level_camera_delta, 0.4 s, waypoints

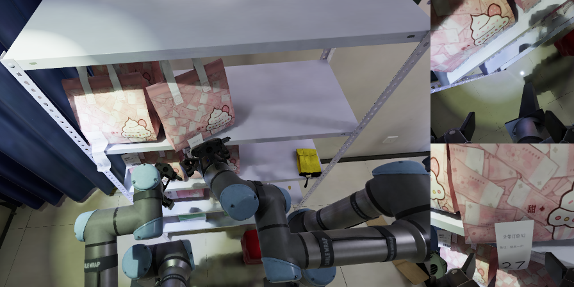R -85 663 416, -39 50 77, 89 0 45, 88. L -263 879 330, -16 97 16, 86 22 -47, 88. Camera 2126, -3 83 55, 100 4 0

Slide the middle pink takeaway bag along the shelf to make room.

R495500510 L516530504499504501500
